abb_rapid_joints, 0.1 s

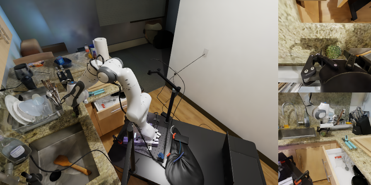R joints -6 22 13 -123 12 153 -61, 599 93 174, 13 19 -97, -82 57 1, 88. Camera -231 586 1134, 28 -69 -67, -93 -37 0
MoveAbsJ [-6.3,22.1,13.1,-123.4,11.9,153.3,-61.2], vmax, fine, tool0;
g_MoveTo 87.8;

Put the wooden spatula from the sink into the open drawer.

MoveAbsJ [-6.2,19.0,12.6,-124.7,11.6,151.4,-60.7], vmax, fine, tool0;
g_MoveTo 87.5;
